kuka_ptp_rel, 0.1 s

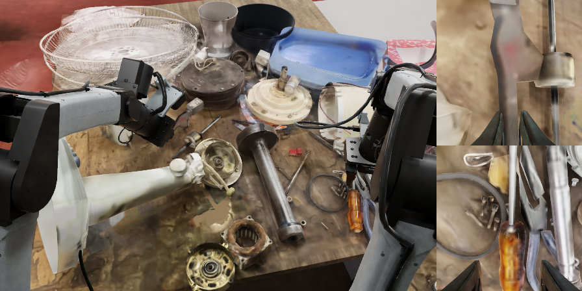R joints -22 114 86 -64 0 -9, 342 -366 70, -1 1 -100, -23 -97 0, 45. L joints -17 126 91 -22 11 19, 510 42 57, 47 -34 -81, -62 -78 -3, 14. Camera -99 -53 681, 67 -3 -74, -4 -100 0

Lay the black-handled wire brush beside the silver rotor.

R: PTP_REL {A1 0.02, A2 -0.05, A3 -0.06, A4 0.02, A5 0.00, A6 0.01}
R: GRIP(46.1)
L: PTP_REL {A1 0.04, A2 0.03, A3 -0.11, A4 0.04, A5 0.00, A6 0.06}
L: GRIP(0.0)
